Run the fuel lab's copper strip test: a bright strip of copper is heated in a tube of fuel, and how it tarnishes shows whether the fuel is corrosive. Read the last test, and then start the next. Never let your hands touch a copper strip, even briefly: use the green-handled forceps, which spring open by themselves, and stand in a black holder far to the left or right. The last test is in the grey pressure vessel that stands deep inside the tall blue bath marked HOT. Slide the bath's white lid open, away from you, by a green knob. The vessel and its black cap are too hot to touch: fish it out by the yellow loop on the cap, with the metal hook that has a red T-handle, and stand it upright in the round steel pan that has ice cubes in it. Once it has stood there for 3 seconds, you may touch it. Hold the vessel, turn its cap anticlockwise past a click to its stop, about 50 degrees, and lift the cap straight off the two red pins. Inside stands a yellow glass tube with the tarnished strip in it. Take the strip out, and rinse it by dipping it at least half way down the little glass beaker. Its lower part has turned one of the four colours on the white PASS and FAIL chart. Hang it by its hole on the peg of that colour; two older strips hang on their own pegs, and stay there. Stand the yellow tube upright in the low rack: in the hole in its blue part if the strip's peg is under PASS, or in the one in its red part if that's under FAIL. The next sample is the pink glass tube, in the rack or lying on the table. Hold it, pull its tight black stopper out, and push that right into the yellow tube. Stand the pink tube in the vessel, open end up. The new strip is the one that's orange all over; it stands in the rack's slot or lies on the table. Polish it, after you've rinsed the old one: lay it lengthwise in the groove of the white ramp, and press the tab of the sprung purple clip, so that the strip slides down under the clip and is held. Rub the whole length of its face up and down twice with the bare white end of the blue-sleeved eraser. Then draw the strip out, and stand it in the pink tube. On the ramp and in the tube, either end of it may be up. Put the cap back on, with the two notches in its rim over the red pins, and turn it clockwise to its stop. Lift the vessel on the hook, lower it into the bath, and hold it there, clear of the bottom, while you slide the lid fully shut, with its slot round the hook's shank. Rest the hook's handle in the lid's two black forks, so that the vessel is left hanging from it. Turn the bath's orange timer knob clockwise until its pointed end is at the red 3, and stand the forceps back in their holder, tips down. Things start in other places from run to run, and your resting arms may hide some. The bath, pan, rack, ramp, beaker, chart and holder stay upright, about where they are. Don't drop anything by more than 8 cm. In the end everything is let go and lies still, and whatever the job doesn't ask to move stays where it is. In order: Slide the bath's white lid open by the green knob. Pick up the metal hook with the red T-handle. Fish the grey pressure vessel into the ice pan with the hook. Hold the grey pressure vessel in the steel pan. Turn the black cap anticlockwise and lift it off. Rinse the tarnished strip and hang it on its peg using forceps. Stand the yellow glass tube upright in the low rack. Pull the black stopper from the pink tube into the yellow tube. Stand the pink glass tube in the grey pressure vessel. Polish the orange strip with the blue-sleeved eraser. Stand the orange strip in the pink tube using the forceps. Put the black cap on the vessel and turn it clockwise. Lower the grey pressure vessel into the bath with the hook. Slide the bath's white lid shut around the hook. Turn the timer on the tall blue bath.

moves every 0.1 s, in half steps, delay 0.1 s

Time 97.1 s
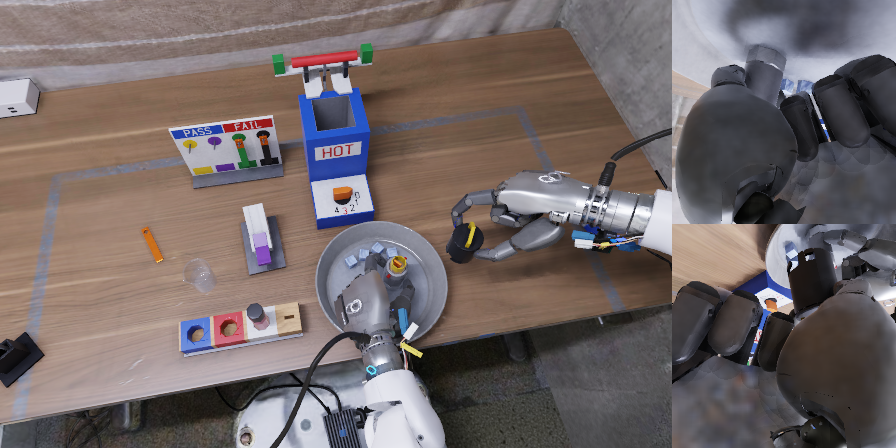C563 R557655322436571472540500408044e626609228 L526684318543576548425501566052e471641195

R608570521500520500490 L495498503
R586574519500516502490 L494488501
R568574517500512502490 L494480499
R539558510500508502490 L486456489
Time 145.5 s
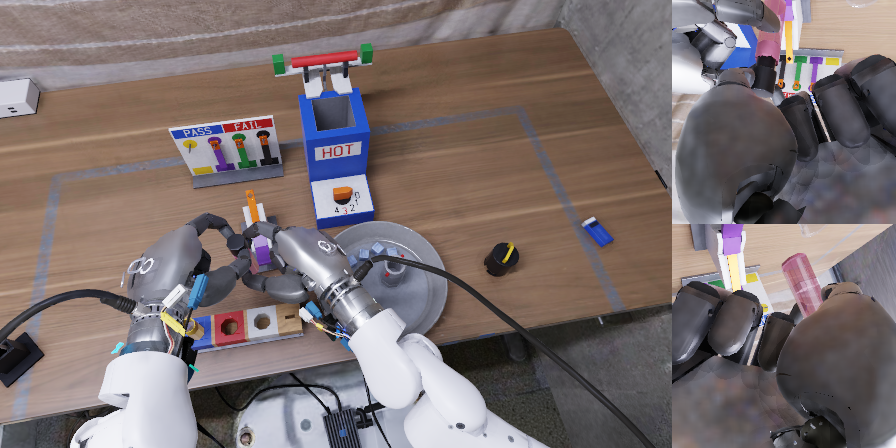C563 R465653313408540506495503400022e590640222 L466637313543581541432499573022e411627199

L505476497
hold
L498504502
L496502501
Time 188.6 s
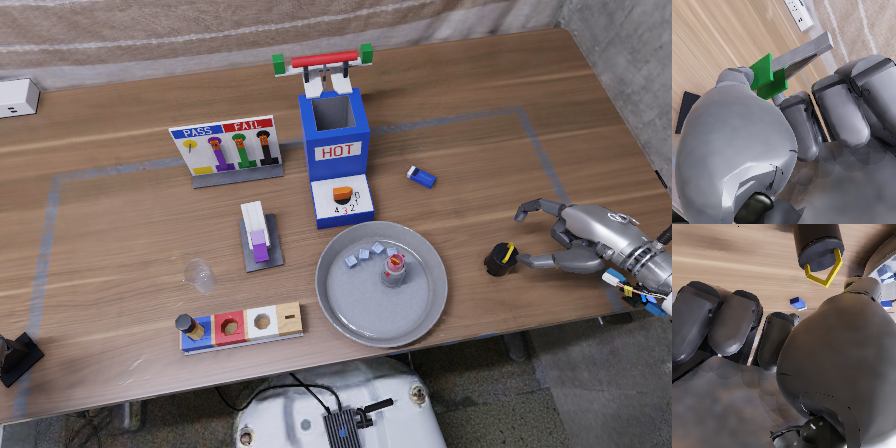C563 R580672326431571510486500401061e625609202 L364661282427532561564500577024e398583153

R498522498
R498506500
hold
hold
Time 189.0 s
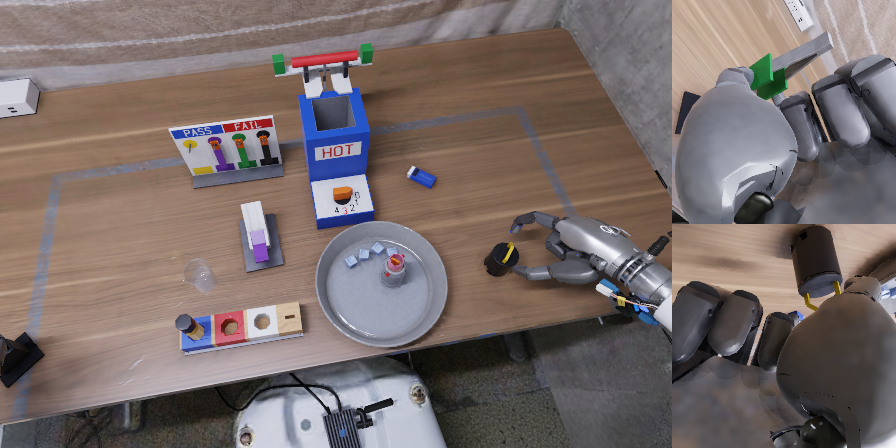C563 R580675326430571509487500401061e625610203 L364661282427532561564500577024e398583154

R493516503502500500500 L502524500
R487534503503500503500 L503548503
R484540501 L502550498
R486534499 L502534498
R490520500 L500514500502500498517
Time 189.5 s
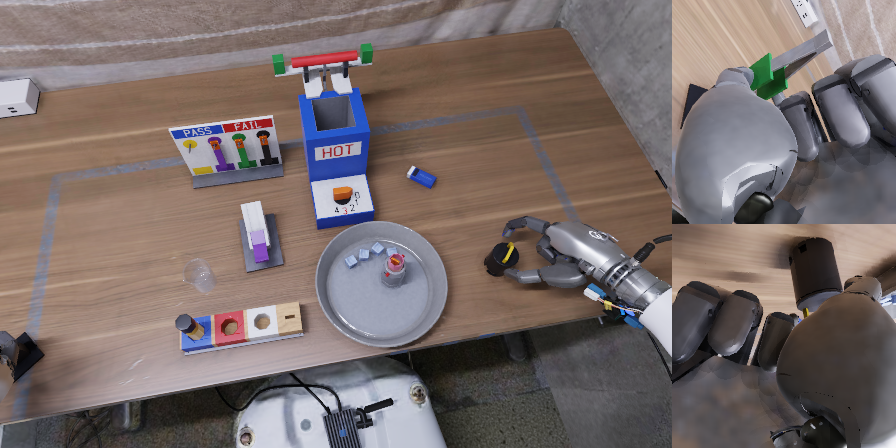C563 R578680326430571510487501401062e624612205 L364668283427532561564500577024e398586156

R494512501 L500504500502500498517
R498506502500500500470 L500502498500500500509
R500502500500500500470
R502500500500500500488
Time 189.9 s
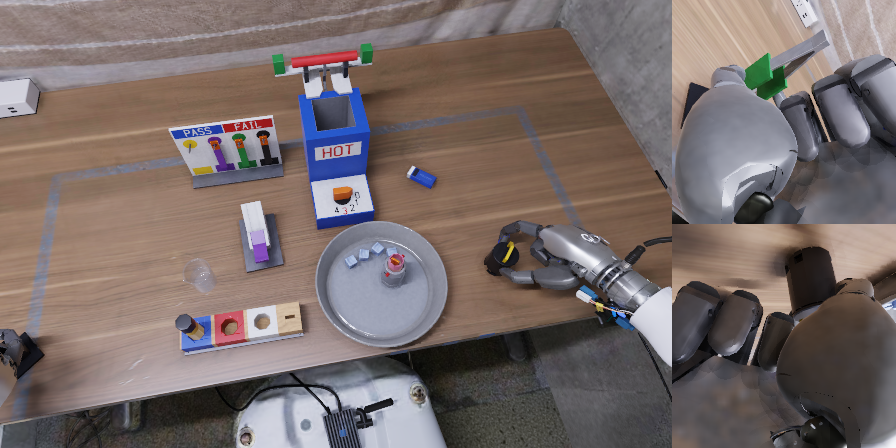C563 R576682326430570510487501401044e623613206 L364669283427532561564500577039e398586156

R502500500500500500492
R502500500500500500492
R502500500500500500492
L513494488
L525490479
L533488472
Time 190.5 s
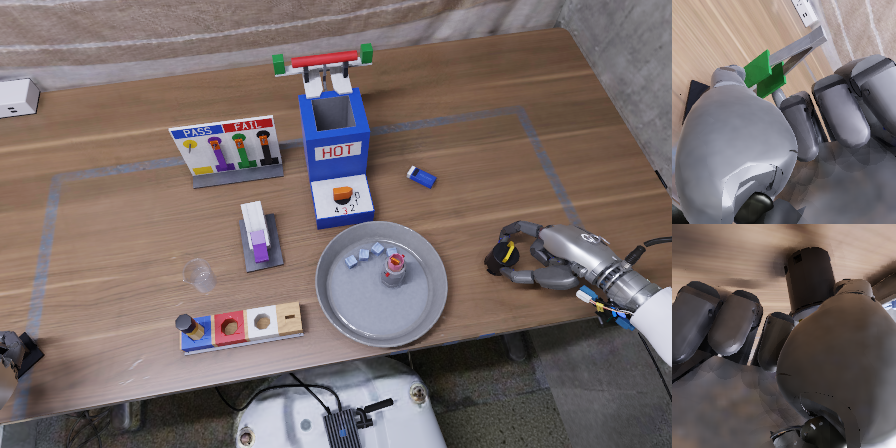C563 R576682326430570510487501401044e623613206 L366668281427532561564500577039e398586155

L533486472
L520490484
L508496493
hold
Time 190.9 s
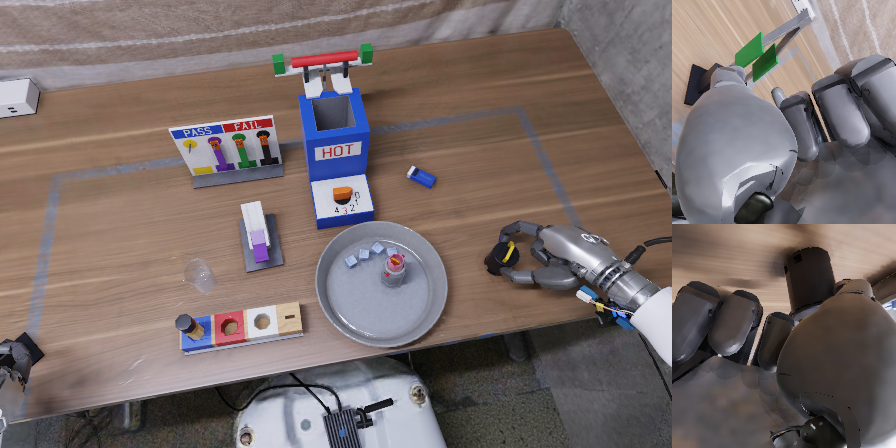C563 R576682326430570510487501401044e623613206 L371666277428532561564500577039e401583150

hold
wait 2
R500490500 L509486504500498498500
R500478500 L517474506499498496500
R496442499500498500490 L548452515499496484515
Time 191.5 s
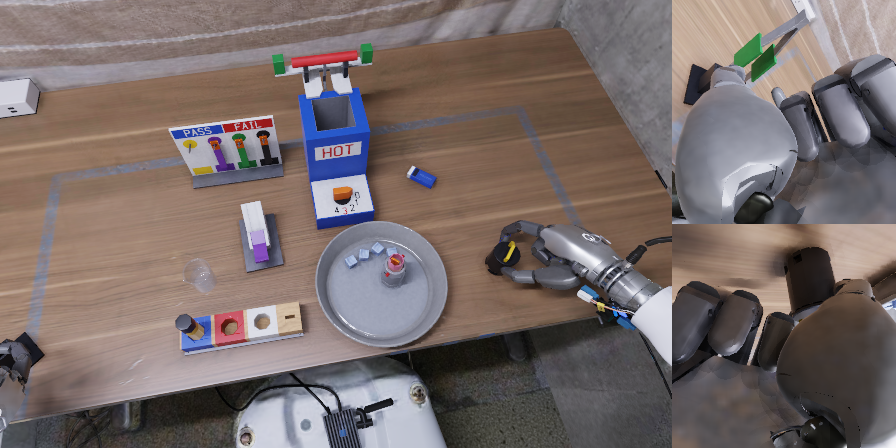C563 R577681326430570510487501401044e624612205 L372664278427533560564499577039e401582149

R492414498500496500490 L571436520497492475515
R458392495502480498490 L602440528496486460508
R423388489504466499490 L616454531497482448500
R390400488504454499490 L614470531496482444500
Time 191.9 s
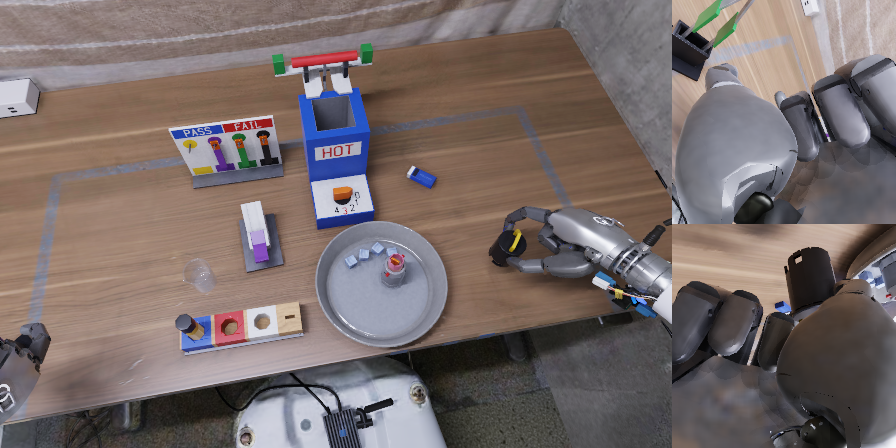C563 R569663325429570501498500400044e627607207 L390655281434556550551485584053e401580148

R376416487504448499490 L602476530494480441500
R366436487504444501490 L594484531494478441500
R360450484502444500490 L590488530496478442500e498538518
R368482484500452498490 L586494527497478440500e501542516
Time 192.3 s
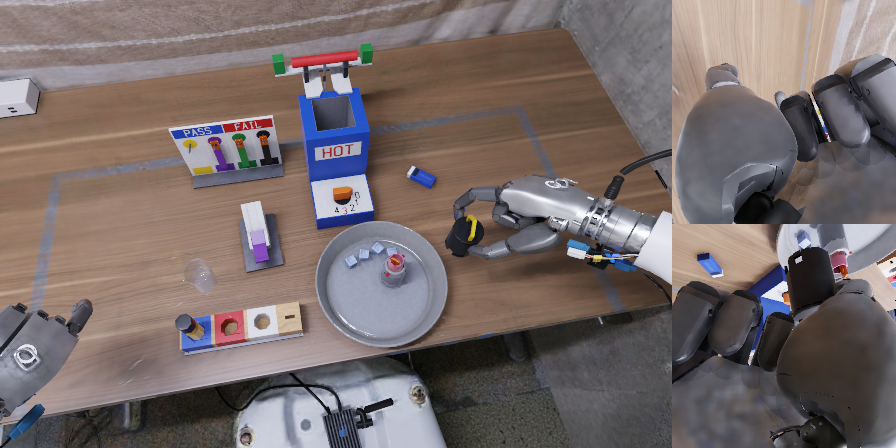C563 R547650322431570480530502405044e630603221 L407653286453579539530473591053e401582150

R372504485502460498490 L582494526497478438500
R415526488500474500490 L580498526495478439500
R453534492500484500490 L581502524495478439500
R482524496500494500490 L585502525495478439500
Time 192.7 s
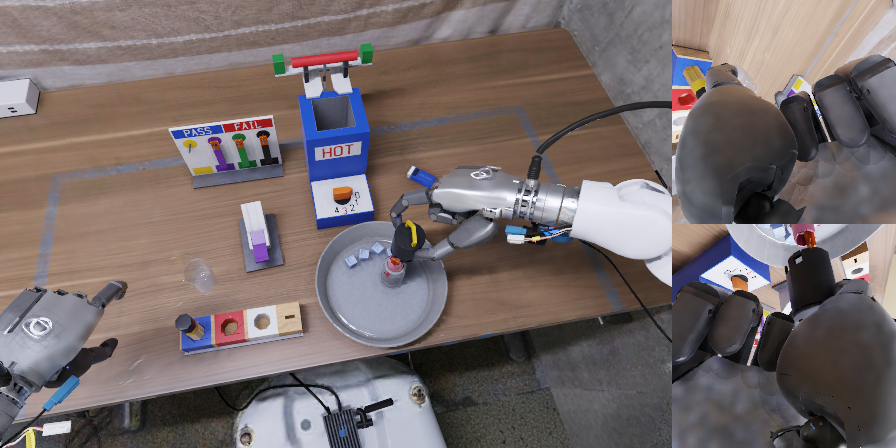C563 R527653320439571465552502414044e628601240 L425652291491595530497470595053e401591154

R492506498 L587504523493478437500
R496496499 L593506524493478437500
R497498497 L597510525495476438500e533576517
R497498497 L613514529495478438500e542588522
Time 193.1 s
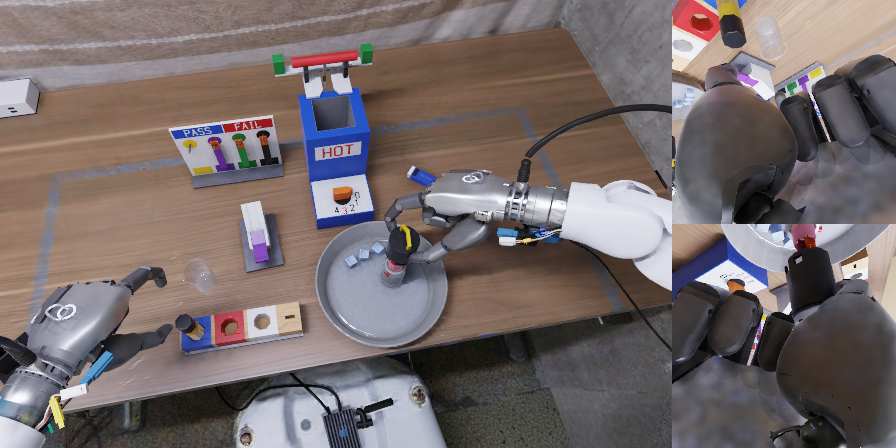C563 R527654320439571465552502415044e627602241 L439653295524593527473480594053e404600157

R497498497 L626514532495478438500
R497498497 L637516536496484452500
R497498497 L646518536496490462500
L650520535499496477500
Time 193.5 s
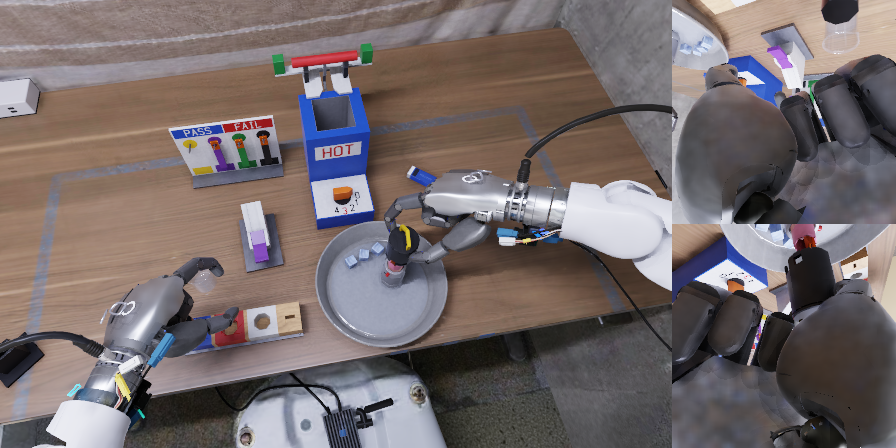C563 R527653320439571465552503415044e627602241 L465657302553579530454498589053e415619164

L650524535501500488500
L650532533499502494500
L649538532497504495500
L647544532497504495500
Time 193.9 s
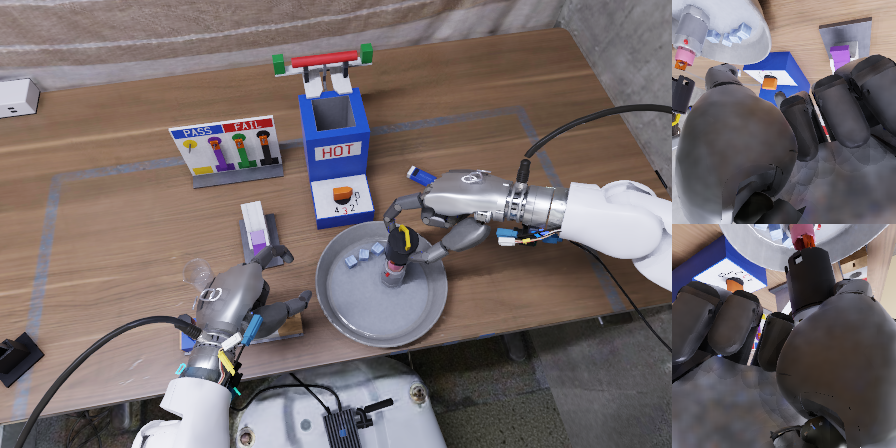C563 R526653320439571465552503415044e627602241 L488662308556577531452499588053e426632175

L642552533
L625562529
L609570526
L572558518
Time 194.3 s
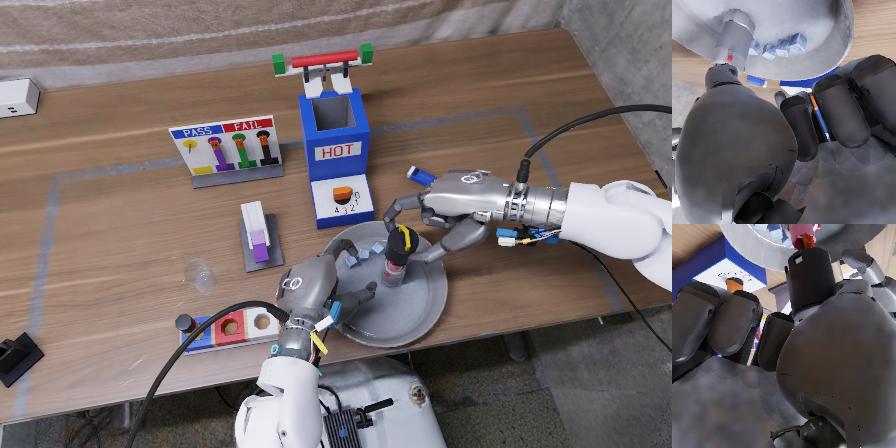C563 R526653320439571465552503415044e627602241 L513671315557576530453500588053e442640187

L545540512e523506527
L517520506e504502517
L507508504
hold
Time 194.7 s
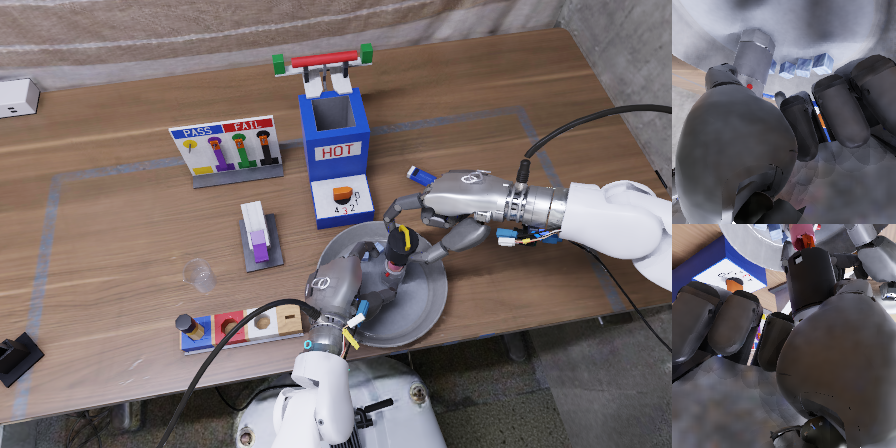C563 R526653320439571465552503415044e627603241 L520678317557576530453501588053e448642191

hold
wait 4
R500522500494498501490 L512516503
R500544500490498500490 L523530505502502500500
R503550503492498500490 L525534506
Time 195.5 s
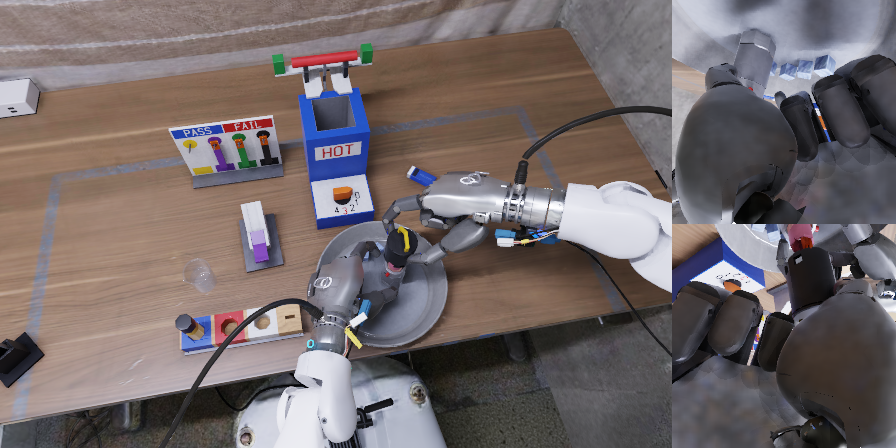C563 R526657319439569462553500415044e626604242 L523681318558576530454500589053e449642193

R502540502 L519528508
R502526502 L513516507
R502518502 L509510504
R502508502 L504506501500500500471
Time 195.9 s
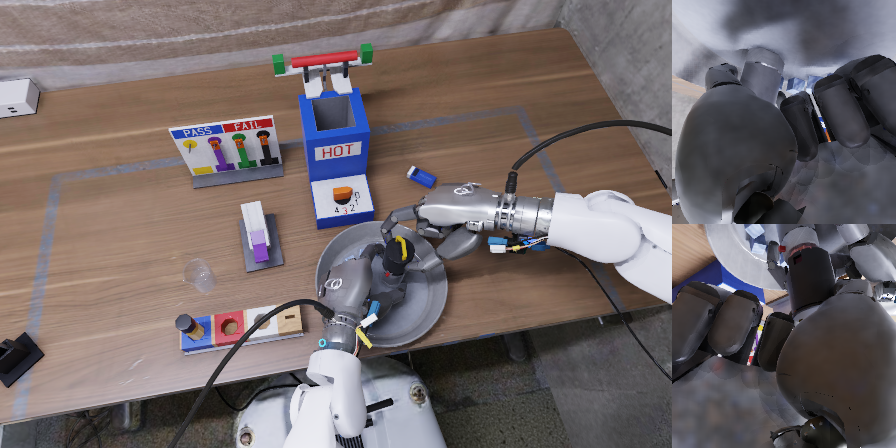C563 R526662319439569460554499416044e624608243 L525684319557576530454500589053e451642194

R502504502 L502502500500500500471
L502500500500500500489
L500500500500500500491
L500500500500500500491
L500500500500500500491
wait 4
R500504502502504498490
R500508502502508498490
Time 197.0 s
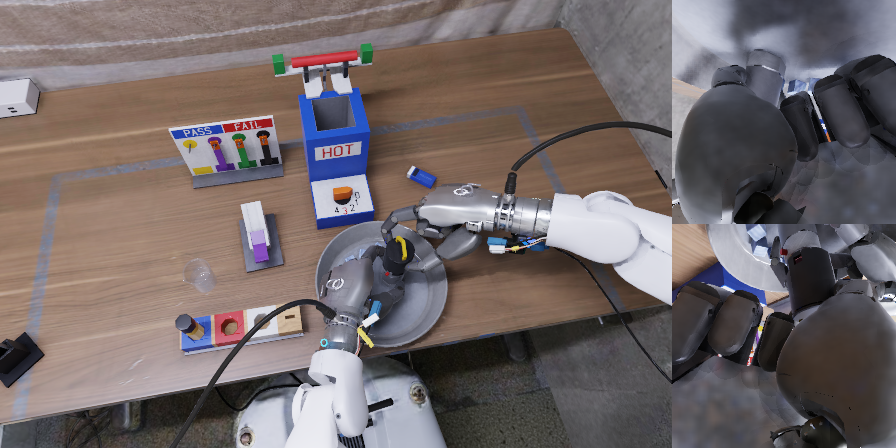C563 R527664320439569461553499415044e624608243 L525685319557576530454500589038e452642195

R500510498
R500510498
R500512500
R500518500
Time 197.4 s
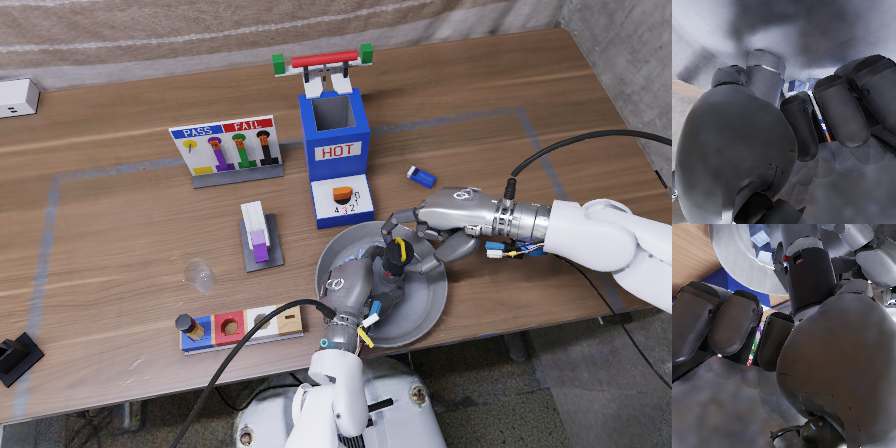C563 R526666320438569463551500414044e624609242 L525685319557576530454500589038e452642195

R500520500
R500520500
R502512500
R502506500
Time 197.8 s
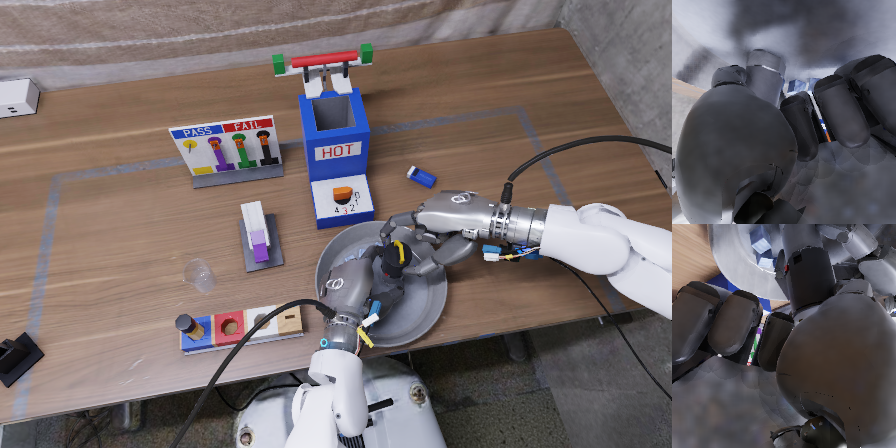C563 R526668320438569463551500414044e623610242 L525685319557576530454500589038e452642195

R502506498
R502506498
R502506498
R502506498
R502506500
R502506500
R502506498
R502506498
R502506500
R502506500
R502506500
R502506498
R502506498
R502506498500522498490
R502506498500546498490
R506506493498556498490 L505500497
